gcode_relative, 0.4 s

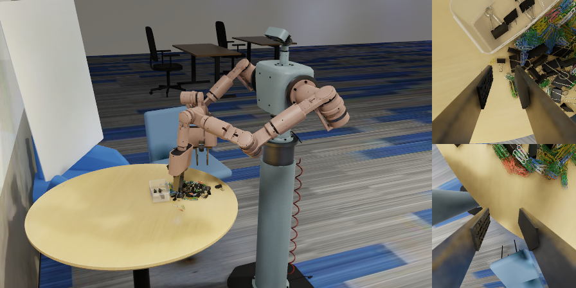R 366 -110 75, 1 9 -100, 93 -36 -2, 42. L 550 97 67, 10 -10 -99, -67 -74 1, 32. Camera 956 1671 856, -33 -88 -34, -94 35 0

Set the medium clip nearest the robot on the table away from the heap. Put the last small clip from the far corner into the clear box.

T1 G91 G1 X-21.4 Y108.1 Z-12.6 A1.0 B-1.2 C23.8 S42.3
T2 G91 G1 X11.4 Y-0.7 Z-29.6 A0.5 B0.2 C-1.6 S31.4
